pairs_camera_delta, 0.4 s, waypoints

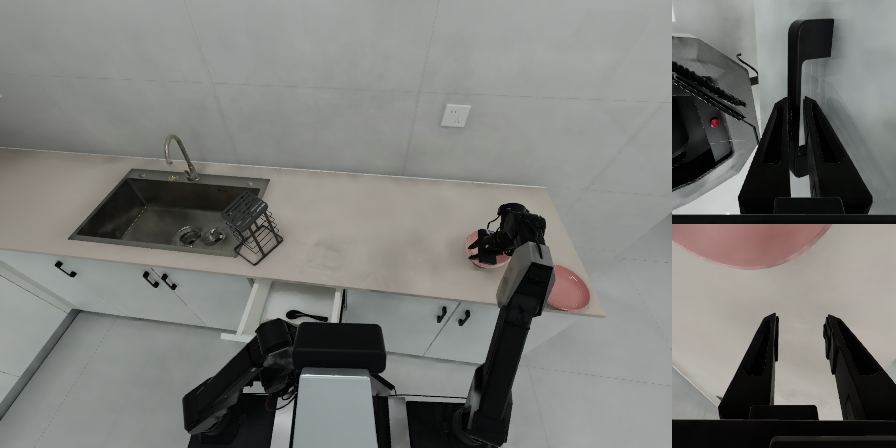R 442 94 950, -21 34 92, -15 92 -37, 27. L -183 462 960, -17 17 97, 10 -98 19, 8. Camera 903, -2 -64 -76

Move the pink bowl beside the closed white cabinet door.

R: position x=+62 y=+16 z=-24 rotation rx=-3.7 ry=+7.8 rz=+19.2 grip=+1 | L: grip=-8
